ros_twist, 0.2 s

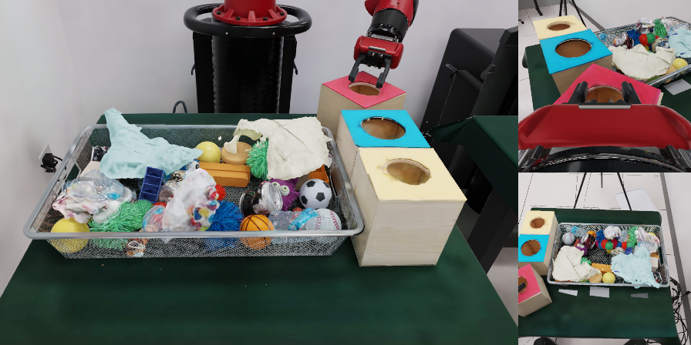R 406 225 173, 80 -46 -40, -49 -87 1, 45. Camera 1177 -68 521, -79 8 -61, 7 100 4

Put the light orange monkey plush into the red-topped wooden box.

twist: {linear: {x: 0.030, y: -0.060, z: 0.175}, angular: {x: 0.01, y: 0.11, z: 0.04}}
gripper: {position: 0.001}
